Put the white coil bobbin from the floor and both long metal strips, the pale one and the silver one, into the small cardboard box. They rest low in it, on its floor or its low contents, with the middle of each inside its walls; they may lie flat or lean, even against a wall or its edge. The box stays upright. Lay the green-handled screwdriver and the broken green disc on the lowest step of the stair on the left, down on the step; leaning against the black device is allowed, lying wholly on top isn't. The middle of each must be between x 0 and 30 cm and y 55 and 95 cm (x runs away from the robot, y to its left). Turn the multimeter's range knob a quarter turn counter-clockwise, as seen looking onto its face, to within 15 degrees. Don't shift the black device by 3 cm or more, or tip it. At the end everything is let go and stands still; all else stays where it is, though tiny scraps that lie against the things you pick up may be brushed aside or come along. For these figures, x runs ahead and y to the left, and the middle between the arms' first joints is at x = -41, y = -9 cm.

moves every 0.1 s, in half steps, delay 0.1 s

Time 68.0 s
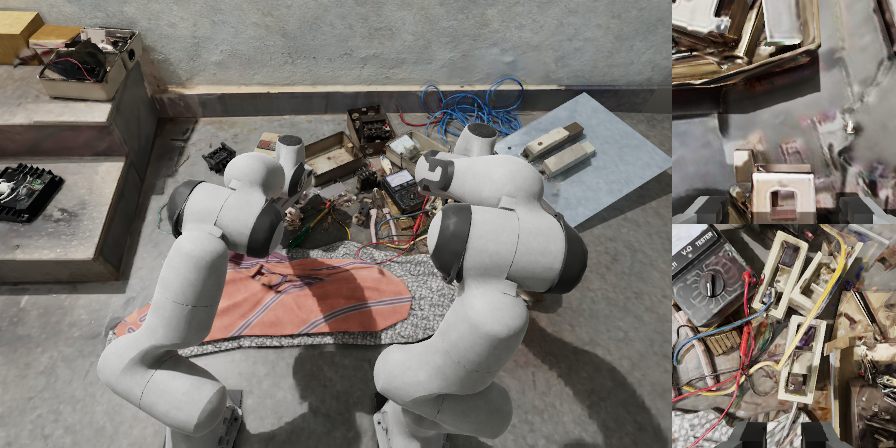C555 R589735430500600500598500480017e565626329 L469777455494599490552512585060e452659363

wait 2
L501508495
L502514492498498501500
L503520489
L503518489
L503518493
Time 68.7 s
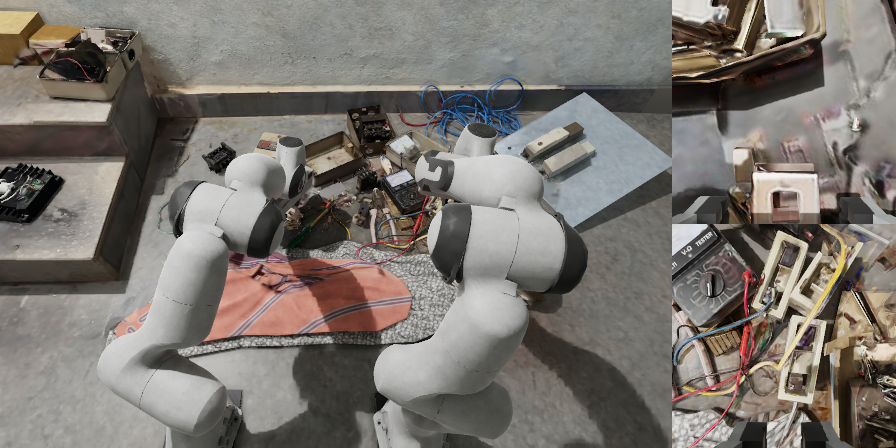C555 R589735430500600500598500480017e565626329 L469778454494599489552513584060e452660364

L502518496
L502516499
L501516502
L500516504
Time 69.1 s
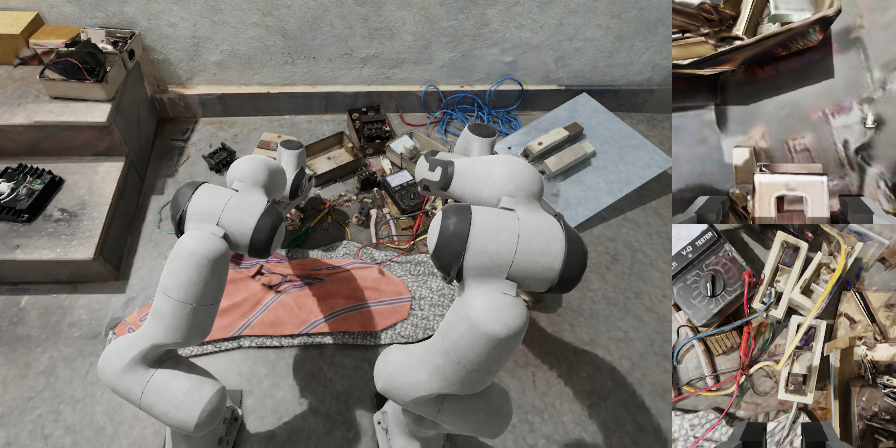C555 R589735430500600500598500480017e565626329 L469780453494599487552514584060e452661364

L500512504505496501500
L501508506505496501500
L501506506505496501495
L501504506507498500495
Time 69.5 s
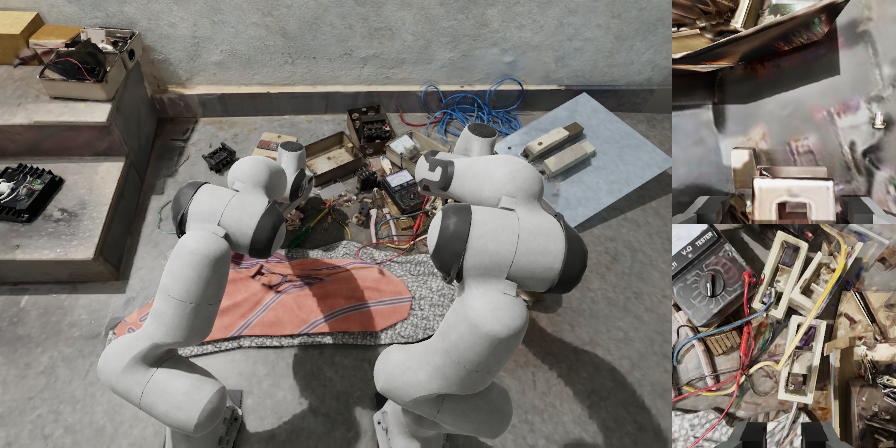C555 R589735430500600500598500480017e565626329 L469782452494599486552515584058e453662365

L501502506507498500490
L501502506507496500490
L502504503504496500490
L500504500503496501490
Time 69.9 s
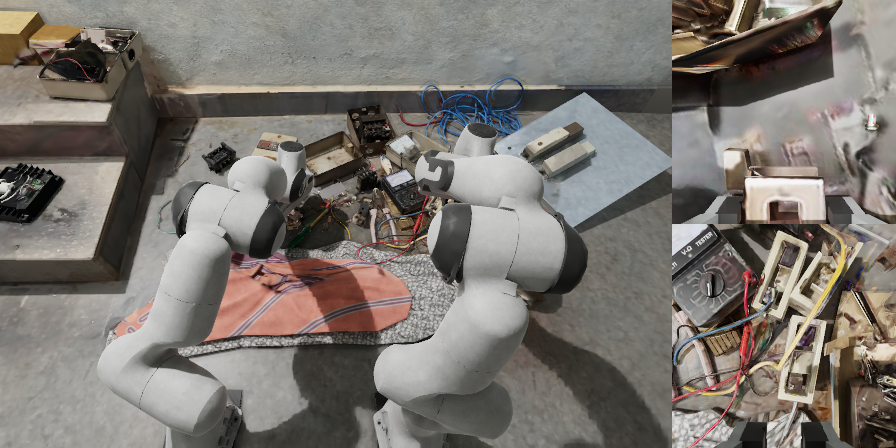C555 R589735430500600500598500480017e565626329 L469782453494599488552514584042e453662365

L499502498503498501495
L501502497501498502495
L500502496501500502495
L500502496500500500505
